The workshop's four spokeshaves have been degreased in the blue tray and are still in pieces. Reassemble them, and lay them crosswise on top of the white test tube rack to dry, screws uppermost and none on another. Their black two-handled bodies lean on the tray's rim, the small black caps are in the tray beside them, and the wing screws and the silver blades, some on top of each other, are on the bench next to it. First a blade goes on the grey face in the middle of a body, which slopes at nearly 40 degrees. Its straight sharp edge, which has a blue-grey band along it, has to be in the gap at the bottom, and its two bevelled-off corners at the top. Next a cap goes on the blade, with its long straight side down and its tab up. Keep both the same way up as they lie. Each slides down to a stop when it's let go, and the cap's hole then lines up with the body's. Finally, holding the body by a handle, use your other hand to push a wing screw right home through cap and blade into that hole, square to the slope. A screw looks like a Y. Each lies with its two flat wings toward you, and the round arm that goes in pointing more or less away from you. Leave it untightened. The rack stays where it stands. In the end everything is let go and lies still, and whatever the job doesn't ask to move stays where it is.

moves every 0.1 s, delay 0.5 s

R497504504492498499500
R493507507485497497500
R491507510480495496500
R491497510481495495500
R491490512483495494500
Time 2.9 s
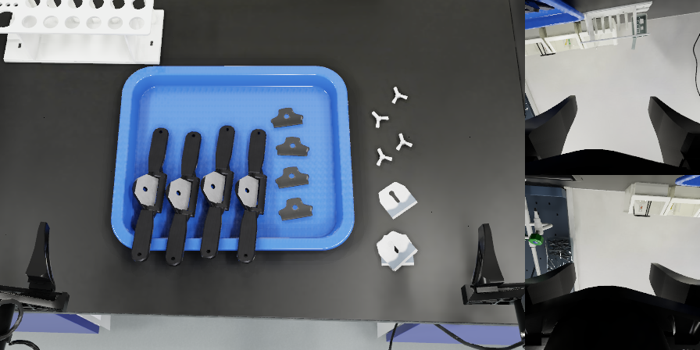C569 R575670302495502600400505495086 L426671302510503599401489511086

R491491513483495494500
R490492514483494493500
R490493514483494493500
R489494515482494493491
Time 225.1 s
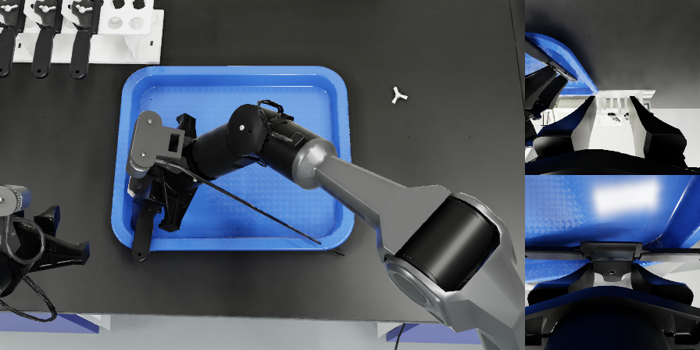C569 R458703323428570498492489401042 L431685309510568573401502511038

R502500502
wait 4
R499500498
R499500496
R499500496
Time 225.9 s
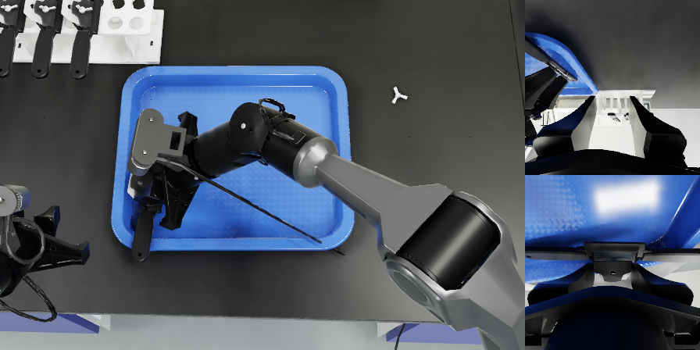C569 R459703324428570498492489401042 L431685309510568573401502511038

R499500497
R499500496
R499500496
R499500497
R500500497
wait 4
R499498500
hold
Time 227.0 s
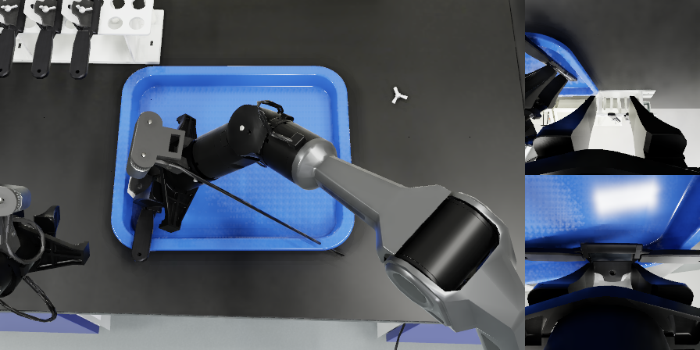C569 R459703323429570497492488401042 L431685309510568573401502511038

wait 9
R500499502
R501500503
R501500503
R501501503
R502501503
R502502502
R502503503
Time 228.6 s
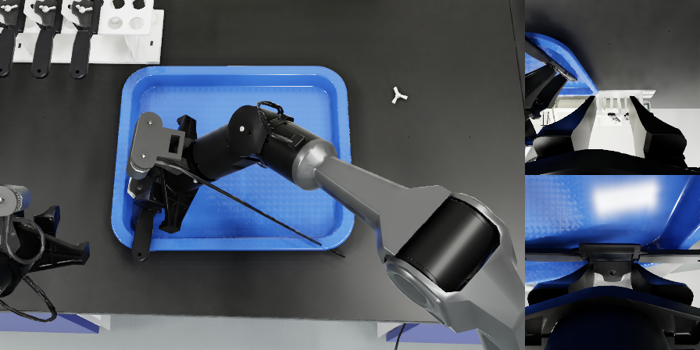C569 R458703323429570497492488401042 L431685309510568573401502511038

R502502502
R502502502
R502502502
R501502501
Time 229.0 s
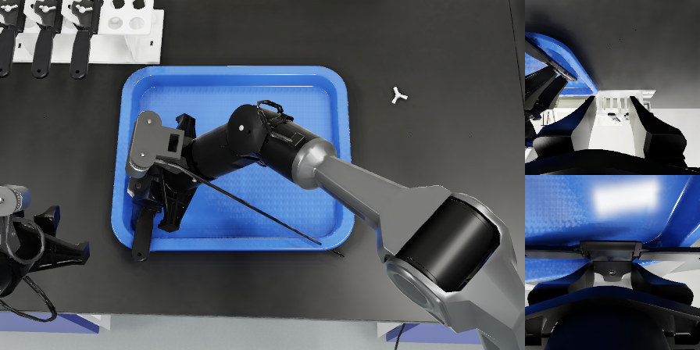C569 R458703323428570498492489401042 L431685309510568573401502511038

R501502500
hold
hold
hold
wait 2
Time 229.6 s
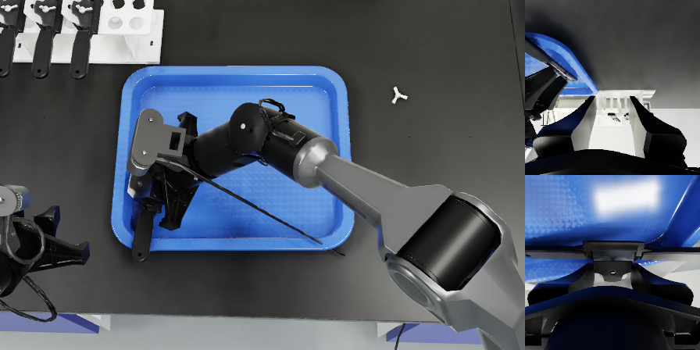C569 R459703324428570498492489401042 L431685309510568573401502511038

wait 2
R500501500499500499514 L507502500498500500500
R500501500499500499508 L514505499497499500500
L521508499495498500500
L523507501495497500500
R504492500499501500500 L526507502495497501500
R509484501500502500500 L527508502495497501500
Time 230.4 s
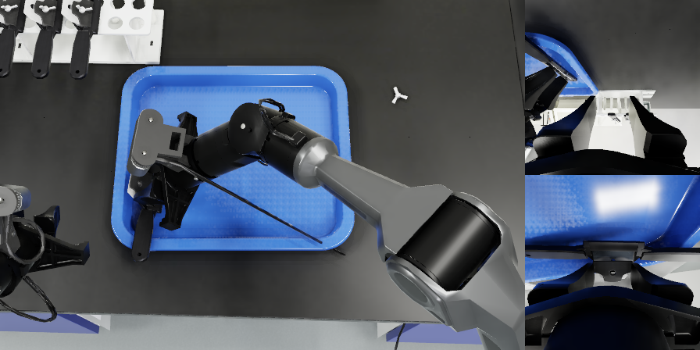C569 R459703324428570498492489401045 L431685309510568573401503511038

R522482507503508497500 L524508501495497502500
R532483512506514495500 L521507501496497503500
R539489517509520495500 L516506501496497503500
R542494522511522495500 L512504501497497503500
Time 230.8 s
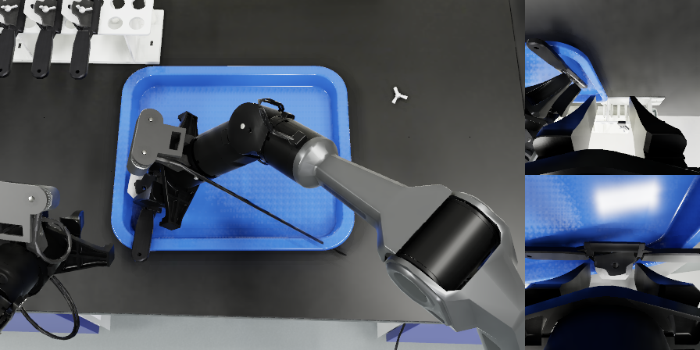C569 R459703324429570498491489401051 L439688308511572569401504511038

R529497518509516497500 L504502501498497504500
R529497519510516498500 L497500501500498504500
R534497521511517498500 L492498501500498504500
R529497519510514498500 L491498501501498504500
